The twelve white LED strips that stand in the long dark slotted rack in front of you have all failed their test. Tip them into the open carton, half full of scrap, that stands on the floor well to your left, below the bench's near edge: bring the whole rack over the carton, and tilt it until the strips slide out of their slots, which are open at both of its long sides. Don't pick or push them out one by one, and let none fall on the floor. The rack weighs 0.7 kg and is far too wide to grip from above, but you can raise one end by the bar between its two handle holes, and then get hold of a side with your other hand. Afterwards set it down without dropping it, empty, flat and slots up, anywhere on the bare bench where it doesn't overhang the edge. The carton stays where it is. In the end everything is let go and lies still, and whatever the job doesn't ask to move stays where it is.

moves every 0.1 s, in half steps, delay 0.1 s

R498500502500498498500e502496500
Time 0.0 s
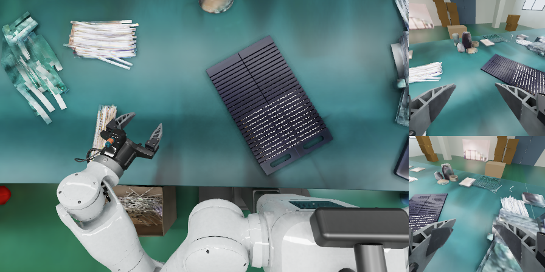C583 R649664307469557576592500538080e655659189 L450665281534557575592497461079e460661168

R496500506501494488500e512486505
R487500511499486476500e522472509
R477502517498478466500e533456518
R465504522498468458500e541444524
R453510523497460450500e542432534
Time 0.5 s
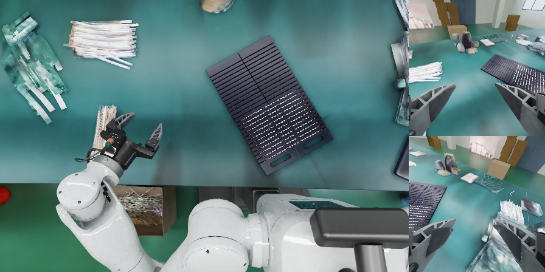C583 R646664310472563573585482549080e660652192 L450665281534557575592497461079e460661168

R437518523497452444500e544422544
R421526520497442440500e541416556
R407540513493434438500e536412572
R394552502492424435500e527412586
R382564489491416437500e517416597
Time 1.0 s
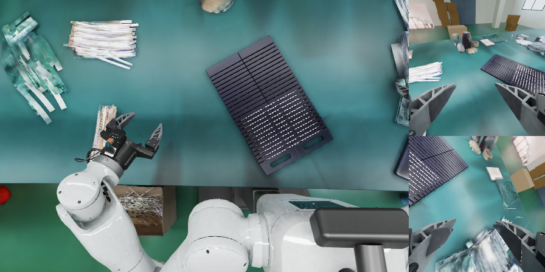C583 R628670316477578559531449580080e669633206 L450665281534557575592497461079e460661168

R377578471489410441500e504422606
R376588453487406445500e490432616
R378594433485404449500e477444623
R388594418487402451500e463454624
R395594404484400457500e451470621
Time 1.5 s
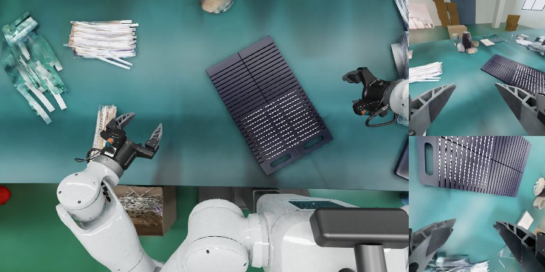C583 R598689307482592534438463569080e667615234 L450665281534557575592497461079e460661168

R408590391482402463500e442484615
R420580387484406469500e436494607
R434570386485412473500e433504594
R446558391487420479500e431512582
R456548399489428483500e436516569
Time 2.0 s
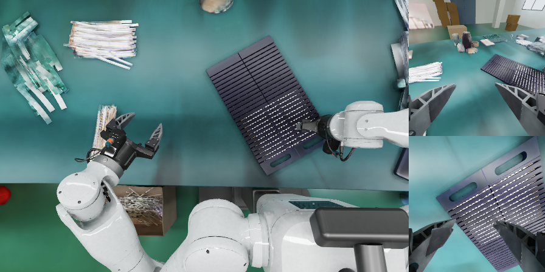C583 R577709281492599512400493497080e653612261 L450665281534557575592497461079e460661168

R467538414491438487500e441518557
R474530428492450492500e450516543
R483520447494464494500e462514530
R492512465496480496500e477510517
R497504486498492498500e492504506
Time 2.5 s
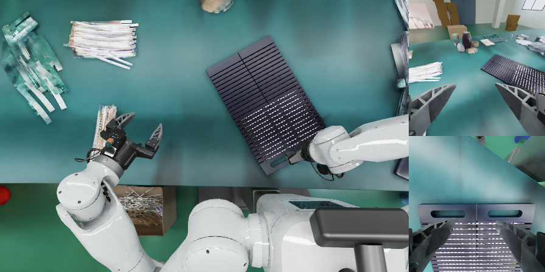C583 R570717263498600504412500453080e640615273 L450665281534557575592497461079e460661168

R500502496
hold
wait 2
R500506500502500502500
R502512500
R504512496e483476509
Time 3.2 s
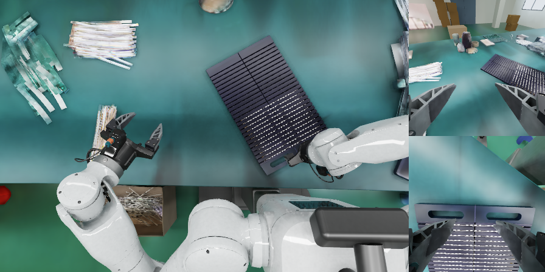C583 R570718263498600504413500451080e639616274 L450665281534557575592497461079e460661168

R504512498502500502500e473466513
R508510506506500500500
R506512498
R502512496502500500500e473478513
R502508498e465466514
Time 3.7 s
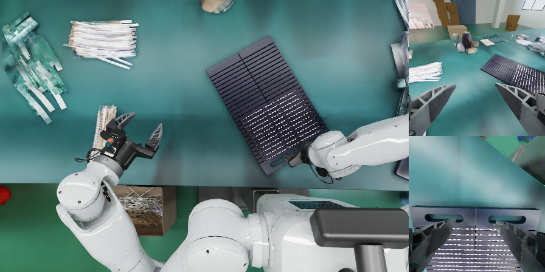C583 R570721262496600506412500452080e636612276 L450665281534557575592497461079e460661168

R506506502
R502508502502500500500
R500510502e475482509
R502510498502500502500e467476510
R506508504
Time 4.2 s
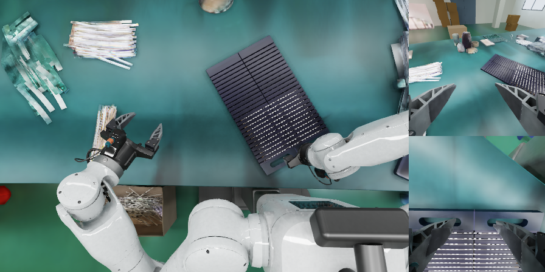C583 R570723262495600507412499452080e630608278 L450665281534557575592497461079e460661168

R504508500
R500508500
R500510500e471486508
R500510500e465482510
R504508504504498498500
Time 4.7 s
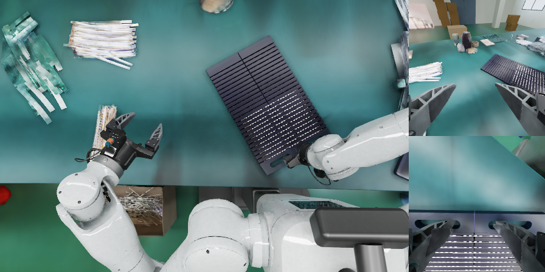C583 R570725262495600508412499452080e625606280 L450665281534557575592497461079e460661168

R502506502
R502504498
Re490490501
Re492490502
hold
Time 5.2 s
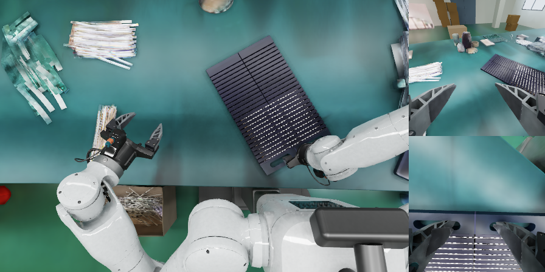C583 R570726262495599509413500451080e622605281 L450665281534557575592497461079e460661168

hold
hold
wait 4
R500500500500500502460
R500500500500500502460
R500498500500502500460
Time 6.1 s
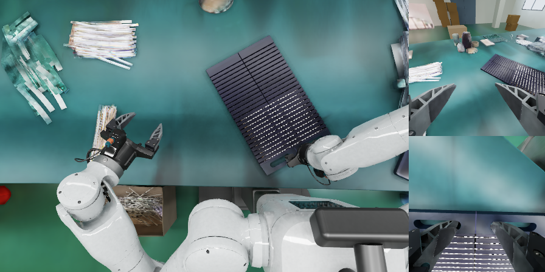C583 R570726263495599509413500451059e622604281 L450665281534557575592497461079e460661168

R500498500500500500460
R502500500500500500460
R502500500500500500460
hold
hold
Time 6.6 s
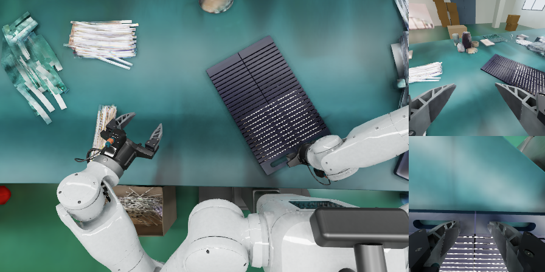C583 R570726263495599509413500451053e622604280 L450665281534557575592497461079e460661168

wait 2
R500494500 L504504500502504502500
R500490500498500498490 L508508502506508504500
R498480500496500498490 L514516503508512504500
R498474502494500498490e494466492 L520518505510516507500
R498472504494500498490e495464490 L522520505512518509500e504494492
R496472506496500496490 L522520505512518507500e503492490
